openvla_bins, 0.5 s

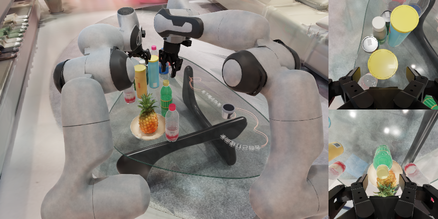R 19 -179 1082, -12 80 58, 67 50 -55, 58. L -140 -254 1223, 6 47 88, 99 8 -11, 85. Camera 879, -2 -74 -68

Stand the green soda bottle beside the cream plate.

124 142 138 128 128 128 174 128 128 128 128 129 128 255
